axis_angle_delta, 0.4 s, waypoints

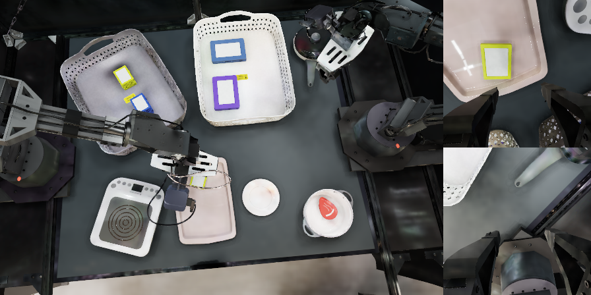R 140 -331 142, -1 0 -100, 63 -78 0, 52. L -49 51 56, 1 4 -100, 22 97 5, 52. Camera -232 -28 833, 28 -1 -96, -8 -100 -1

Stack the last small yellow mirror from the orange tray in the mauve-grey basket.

right position: 0.0 0.0 0.0; gripper: 5.3
left position: -2.6 -2.1 -1.8; rotation: -0.18 0.08 -0.98 6.8; gripper: 5.3
